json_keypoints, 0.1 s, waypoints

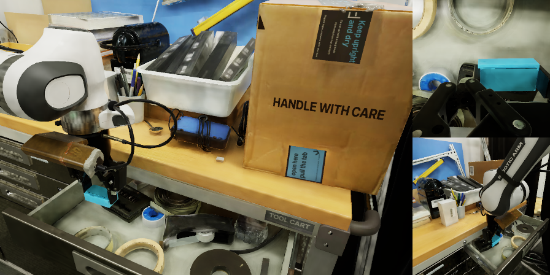R 476 62 265, -2 -1 -100, -18 98 -1, 64. Camera 185 -377 679, 75 45 -48, 53 -84 4
{"arm": {"points": [477.9, 63.7, 384.8, 483.3, 21.0, 265.2, 468.2, 103.3, 264.4]}}

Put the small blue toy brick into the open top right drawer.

{"arm": {"points": [473.0, 63.0, 346.8, 476.9, 40.7, 226.9, 469.1, 84.8, 226.8]}}
